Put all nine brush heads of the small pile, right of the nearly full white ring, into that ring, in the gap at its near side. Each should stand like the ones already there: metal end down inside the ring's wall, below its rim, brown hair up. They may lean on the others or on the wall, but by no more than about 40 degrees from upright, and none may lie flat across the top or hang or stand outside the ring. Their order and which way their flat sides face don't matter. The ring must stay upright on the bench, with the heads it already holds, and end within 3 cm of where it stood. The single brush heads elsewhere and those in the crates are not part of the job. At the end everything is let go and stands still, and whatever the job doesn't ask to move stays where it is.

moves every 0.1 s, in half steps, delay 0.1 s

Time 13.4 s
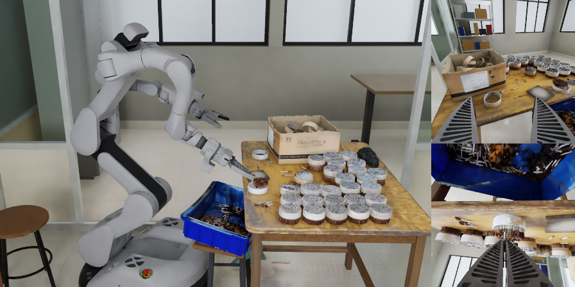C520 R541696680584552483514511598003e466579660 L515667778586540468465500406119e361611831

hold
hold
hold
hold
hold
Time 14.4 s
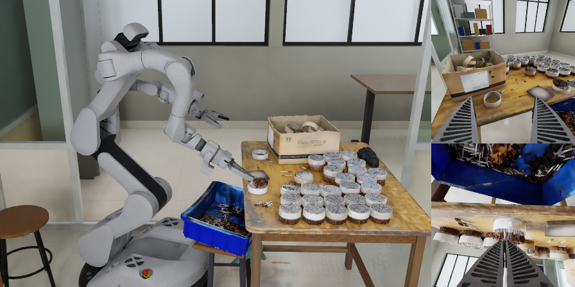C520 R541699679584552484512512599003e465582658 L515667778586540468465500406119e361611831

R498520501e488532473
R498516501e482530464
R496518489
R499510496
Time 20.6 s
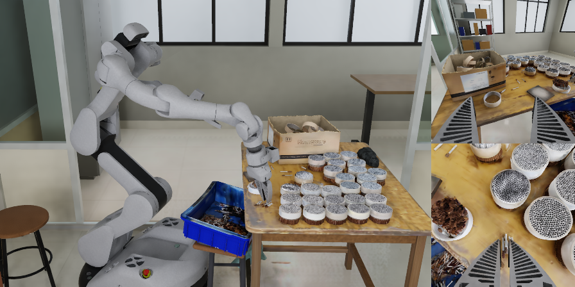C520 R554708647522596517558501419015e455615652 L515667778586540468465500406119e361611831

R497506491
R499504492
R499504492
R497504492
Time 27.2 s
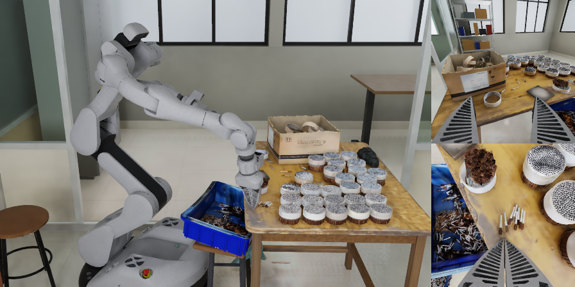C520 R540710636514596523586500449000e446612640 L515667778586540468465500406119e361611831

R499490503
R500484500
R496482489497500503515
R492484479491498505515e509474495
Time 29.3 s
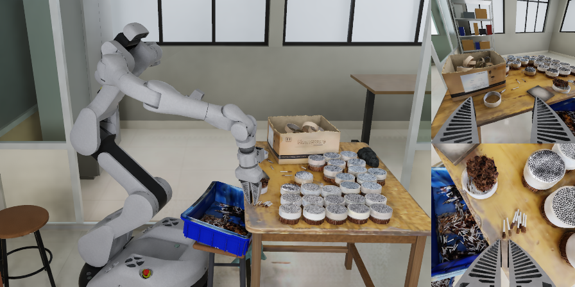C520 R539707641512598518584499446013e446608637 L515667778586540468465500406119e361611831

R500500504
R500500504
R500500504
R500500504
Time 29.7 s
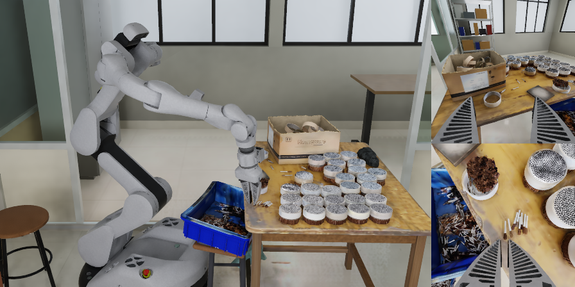C520 R539707641512598518584500445013e446608637 L515667778586540468465500406119e361611831

R500502504
hold
hold
hold
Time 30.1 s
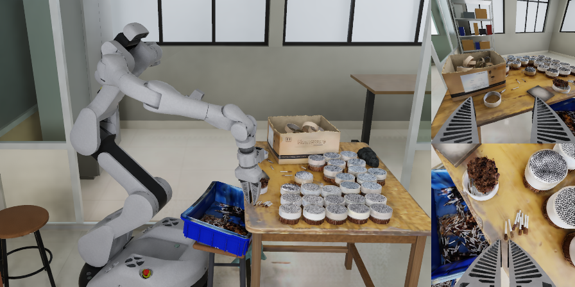C520 R539707641512598518584500445013e446608638 L515667778586540468465500406119e361611831

hold
R507502512500496500500
R513506525500492500500
R515508524500494500500
R510510516
R504510505
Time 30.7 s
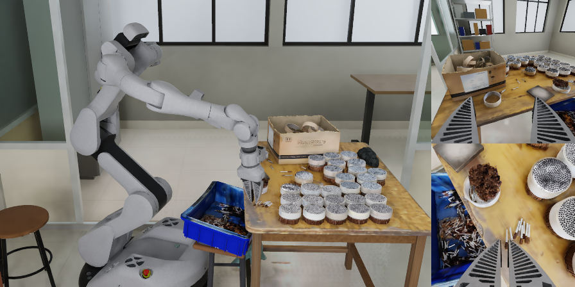C520 R542708646511597519585501447013e448609640 L515667778586540468465500406119e361611831

R501508497
R500508496
R500508496
R502506495
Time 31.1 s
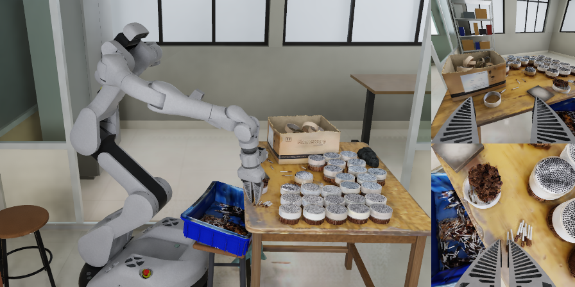C520 R542710647511598519585501447013e449609641 L515667778586540468465500406119e361611831

R502504493e500492496
R500504496e500490494
R500502496
R500502496
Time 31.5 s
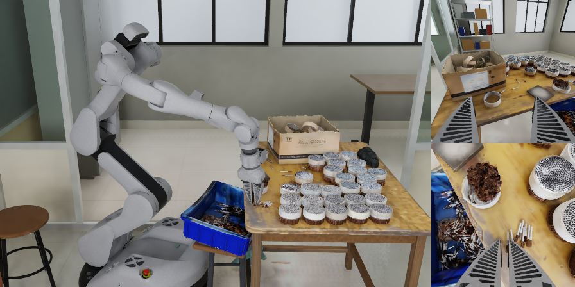C520 R542710646511597519585501447013e449608641 L515667778586540468465500406119e361611831

R500502496
R500502494
R498502494
R498502494
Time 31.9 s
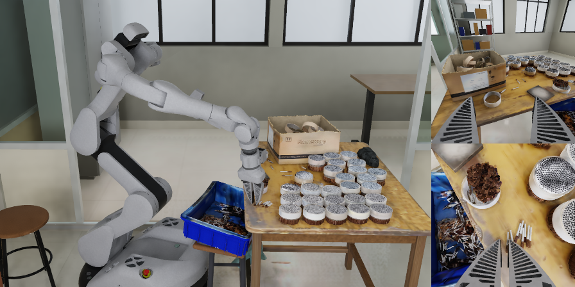C520 R542710646511597519585500447013e450608642 L515667778586540468465500406119e361611831

R498502494
R498502494
R498502494
R498502494
R498502494
R498502494
R498502494
R498502494
R498504494
R498504494
R498504494
R498504494
R498504494
R496504495
R497504497
R497504497
R497504497
R497504497
R497504497
R497504497
R497504497
R497504497
R497504497
R497504497
R497504497
R497504497498498501486
R497504497498498501486
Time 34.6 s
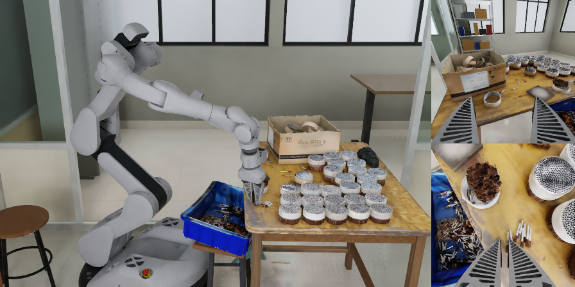C520 R542710646512598519585500448002e450608642 L515667778586540468465500406119e361611831

R497504497
R497502497
R497502497
R497502497
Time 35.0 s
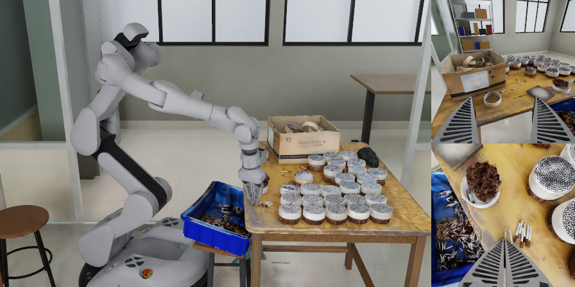C520 R542711646512598519585500448000e450608642 L515667778586540468465500406119e361611831

R497502497
R497502497
R497502497
R497502497
R497502497
R497502497
R497502497
R497502497
R497502497
R497502497
R497502497
R497500499500500500514
R501498502500500500512
R500498500500500500510
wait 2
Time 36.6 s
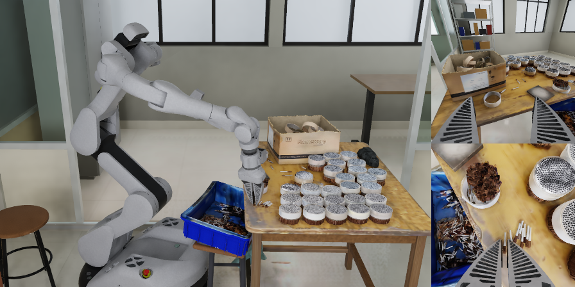C520 R542710646512598519585500448010e450608642 L515667778586540468465500406119e361611831

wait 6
R499498498496504501500
R499498496493508505500
R501498497493506505500
R501500497493502505500
R499502496
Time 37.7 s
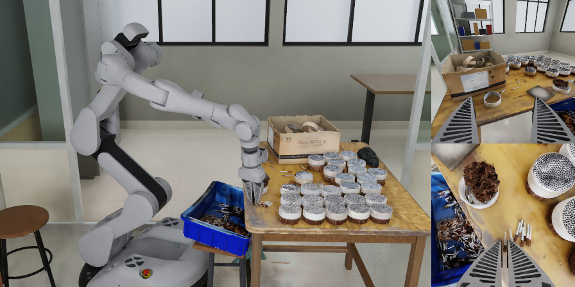C520 R542710646510598516584501445010e451608643 L515667778586540468465500406119e361611831

R500502496
R500502494
R500502494
R500500496
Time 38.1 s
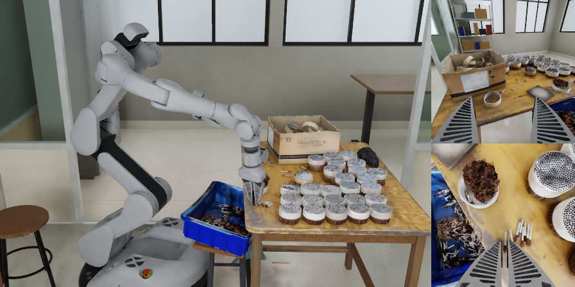C520 R542710646509599515584501445010e452608644 L515667778586540468465500406119e361611831

R499500498
hold
hold
hold
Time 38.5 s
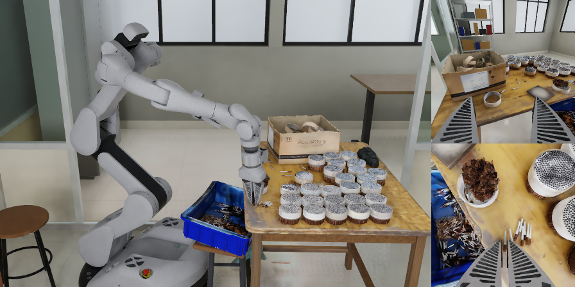C520 R542710646509599514583500445010e452608644 L515667778586540468465500406119e361611831

R500500500499500498489
R500502500500500500489
hold
hold
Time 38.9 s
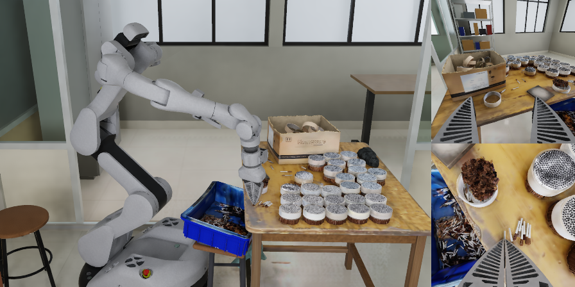C520 R542710645509599514583500445000e452608644 L515667778586540468465500406119e361611831

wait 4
R500498500
R500496500
R500496500500500500514
R500498500500500500512
R500498500500500500511
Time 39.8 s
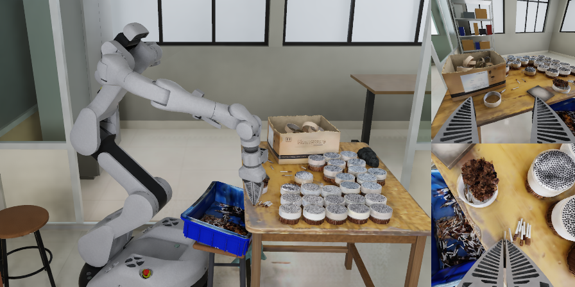C520 R542710646509599514583500445006e452608644 L515667778586540468465500406119e361611831

hold
hold
hold
hold
R500500500
R500502500
hold
R499504498
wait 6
R497502503
R492500507
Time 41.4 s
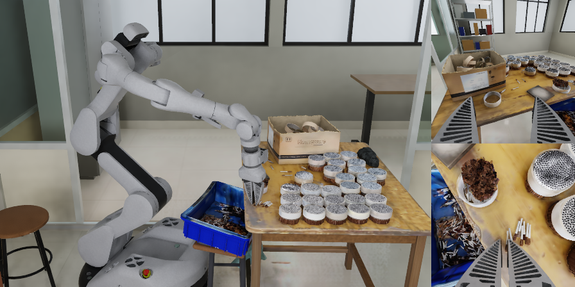C520 R542710645509599514584500445011e452608643 L515667778586540468465500406119e361611831

R493498505
R493494505
R497490503
R499488503
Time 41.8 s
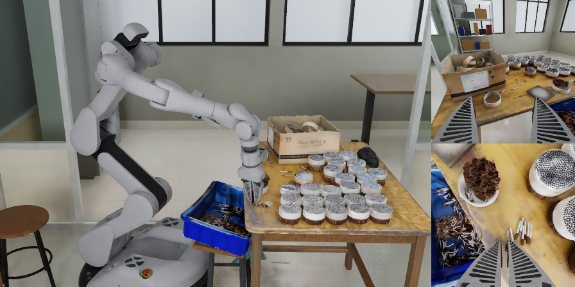C520 R541710646509599513584500445012e451607643 L515667778586540468465500406119e361611831

R504490499
R503494497
R503496497
R503496501
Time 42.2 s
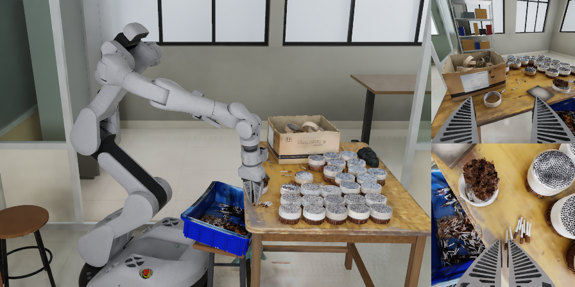C520 R541709645509599514583500445012e451607643 L515667778586540468465500406119e361611831

R501496502
R501496502
R501496502
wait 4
R501502502502498499500
R503506501502496499500
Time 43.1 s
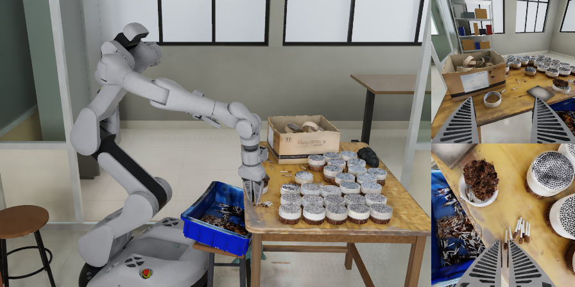C520 R542709645509599514584500445012e451607643 L515667778586540468465500406119e361611831

R501508497
R498510501
R497510499
R499510498
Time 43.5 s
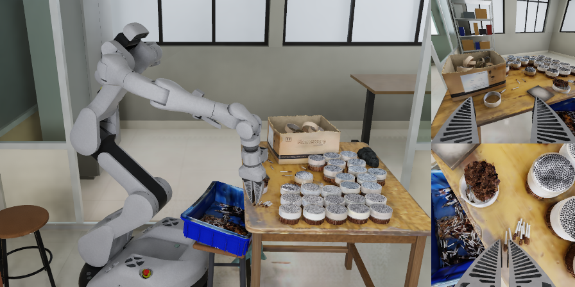C520 R542709645509598515584500446012e451607643 L515667778586540468465500406119e361611831

R499508498
R499506498e498496494
R499506498
R500500500
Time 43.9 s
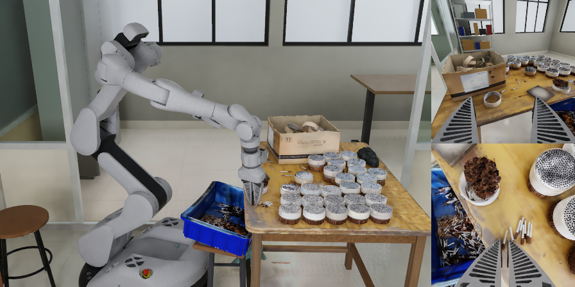C520 R542710645509599515584501446012e451607643 L515667778586540468465500406119e361611831

R500500500
hold
R504498499
R504496499
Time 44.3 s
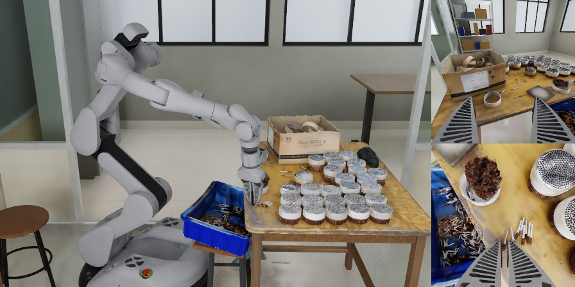C520 R541710645508599515585501447012e451607643 L515667778586540468465500406119e361611831

R502496499498512501500
R500496500496524501500
R501498504497518499500
R503498501499506498500
R503500501
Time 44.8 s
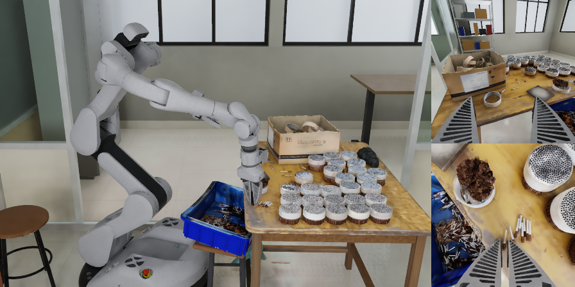C520 R541710645510599512579500438012e451607642 L515667778586540468465500406119e361611831

hold
hold
R503502501
hold
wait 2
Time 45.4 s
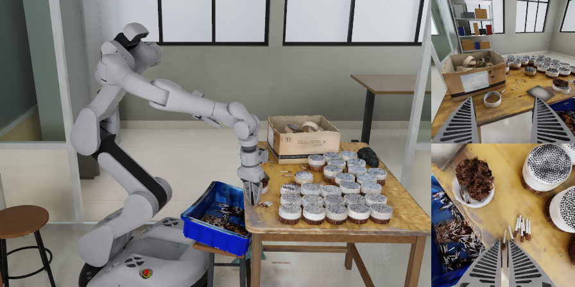C520 R541711645510599512578500438012e451607642 L515667778586540468465500406119e361611831

hold
hold
hold
hold
R500502500
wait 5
R500500500500500500488
R500502500500500500488
hold
hold
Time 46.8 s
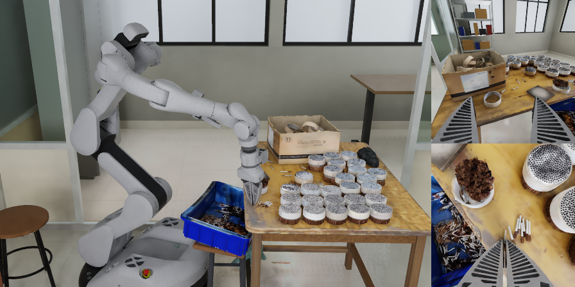C520 R541711645510599512578500438003e451607642 L515667778586540468465500406119e361611831

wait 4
R500496500
R500492500
R500478500490492502497
R502464499481484501497
R508448499462464501497
R513440500447448500497
R518430519445440501497
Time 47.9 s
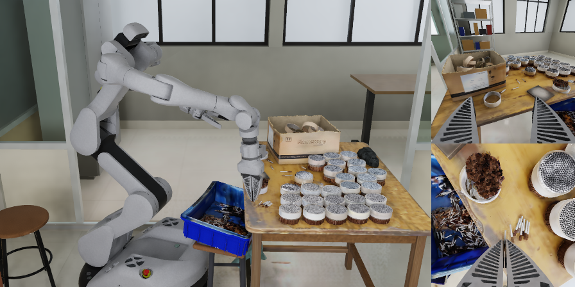C520 R541705645508600495588491454003e453601643 L515667778586540468465500406119e361611831

R516426526443440502497
R514430539445438501497
R512436551445436501497
R507446559448436502497
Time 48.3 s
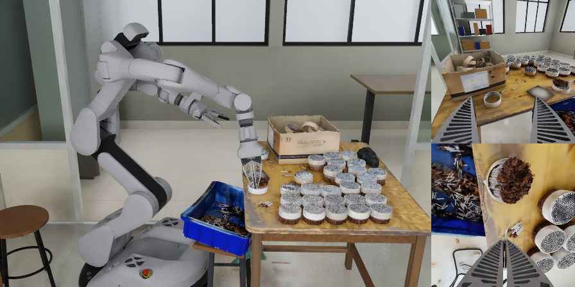C520 R543693651515591462599484501003e459589648 L515667778586540468465500406119e361611831

R505452566449436502497
R502460570454436502497
R497468573456438501497e529438579
R494480570460440500497e527448584
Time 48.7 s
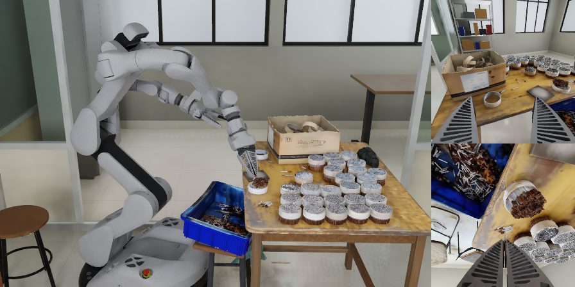C520 R542687664535575444588494547003e465579660 L515667778586540468465500406119e361611831

R495486572461440499497
R498506558465444498497
R500526547469446497497
R502536533475448494500
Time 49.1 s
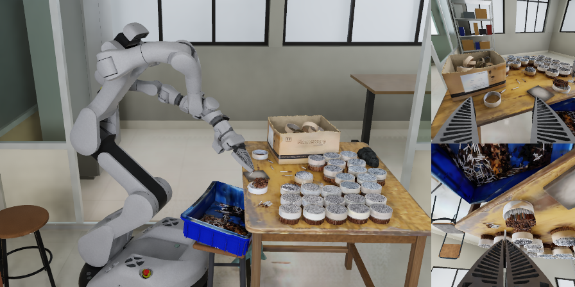C520 R541687677557561445563511577001e469574674 L515667778586540468465500406119e361611831

R501542525477452496500
R500540517481460494500e503546509
R500500500500500500500
R500500500500500500500
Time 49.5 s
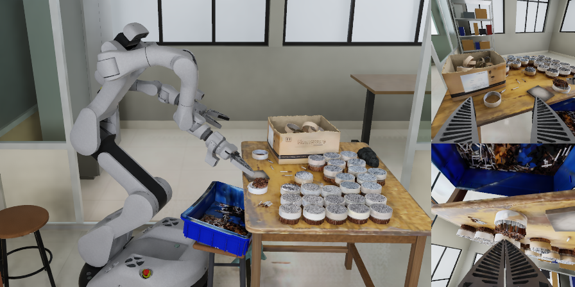C520 R541695682572553455541520589000e470579680 L515667778586540468465500406119e361611831

R515492501496492495500
R506500504497492497500
R503498503
R504496499e501494508
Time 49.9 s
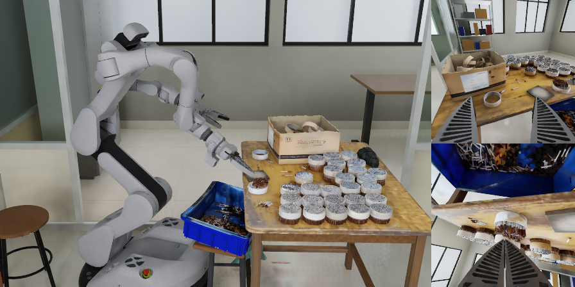C520 R542694682574551457538521590000e470580679 L515667778586540468465500406119e361611831

R502496499e502494510
R502494495
R502496495
R501496497
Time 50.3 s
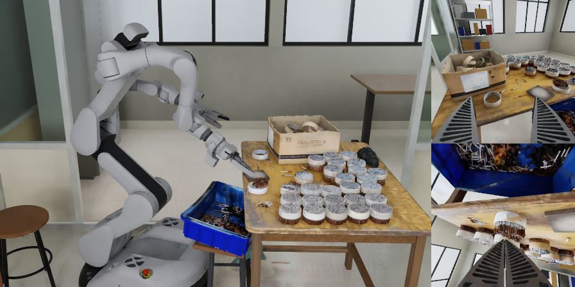C520 R542694682575551457538521590000e471580680 L515667778586540468465500406119e361611831

hold
hold
hold
hold
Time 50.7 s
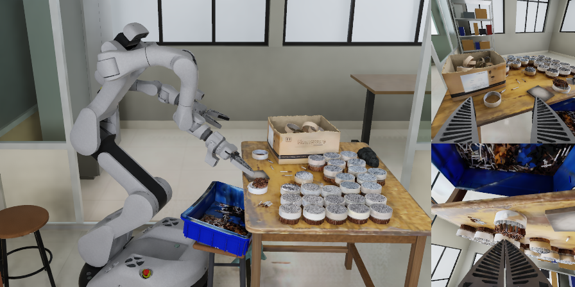C520 R542693682575551457538521590000e470579679 L515667778586540468465500406119e361611831

R498486490510520505500
R499470481522538509500
R509466461531550508500
R509472437534558507500
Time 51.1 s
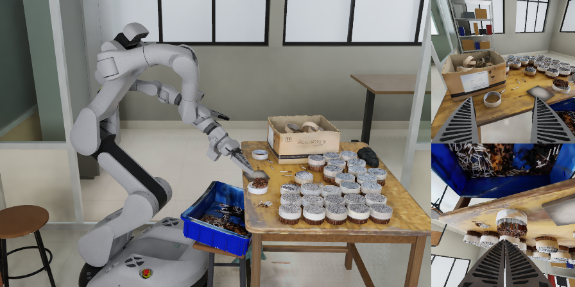C520 R542691680565559451552513584000e469576674 L515667778586540468465500406119e361611831

R507486427542564504500
R507494421546566502500
R503508416554570502500
R501514416560572501500
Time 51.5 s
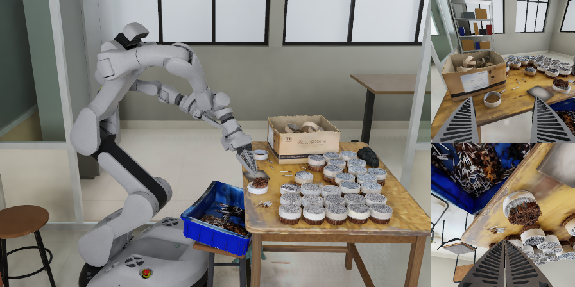C520 R544687667540576448583494555000e464577658 L515667778586540468465500406119e361611831

R502524414566576499500
R501530416568576499500
R498542420572576499500
R497552429575576500500
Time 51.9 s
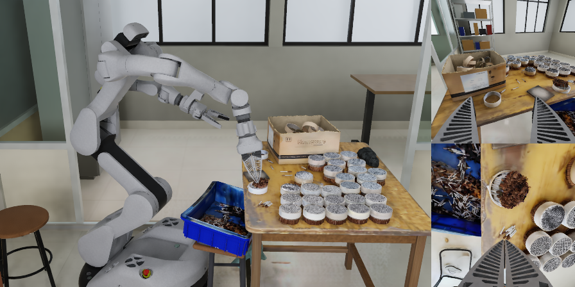C520 R545691650518596480598480492000e454588641 L515667778586540468465500406119e361611831

R496562442575574500500
R493568458575570502500
R489568470552546502500
R488564479524522502500
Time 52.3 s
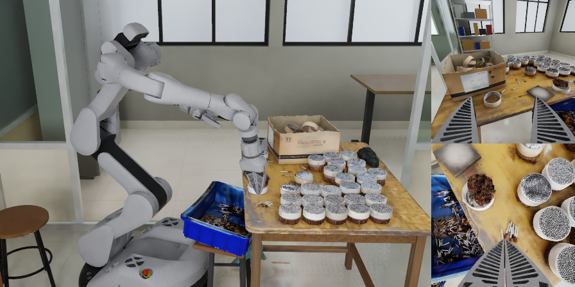C520 R545703641518596519582496443000e447601636 L515667778586540468465500406119e361611831

R494536500511508500500
R500514504
R503502503
hold
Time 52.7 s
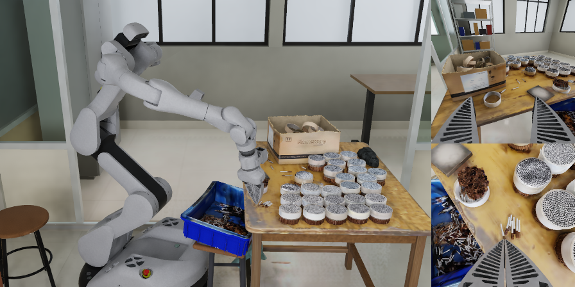C520 R544707641518596523580499440000e446606637 L515667778586540468465500406119e361611831

hold
hold
hold
hold
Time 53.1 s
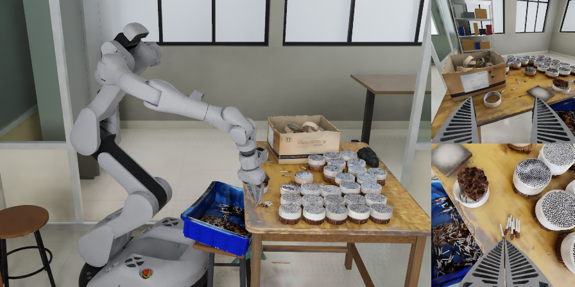C520 R544707641518596523580499441000e446606637 L515667778586540468465500406119e361611831

hold
R505502509
R511504517
R512506521
R510508516
R507508508
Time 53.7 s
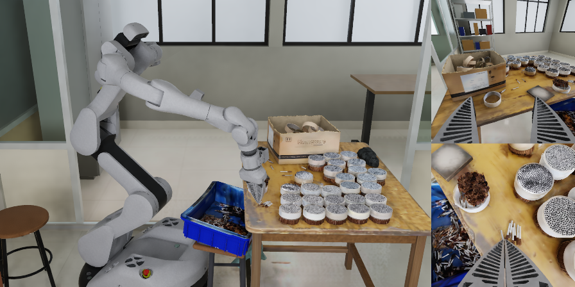C520 R546708644518595524581499441000e448607639 L515667778586540468465500406119e361611831

R503508503
R502506499
R501506497
R502506499
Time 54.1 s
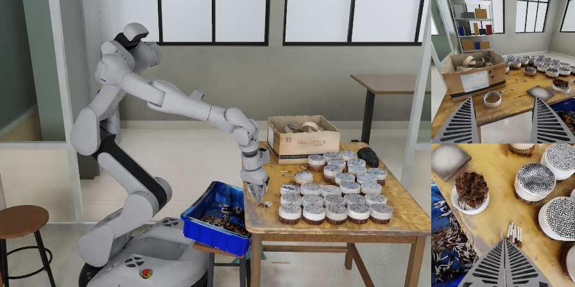C520 R547709645518596523580499441000e449608641 L515667778586540468465500406119e361611831

R500506500
R499504496
R497502492498504501500
R493502486498512501500
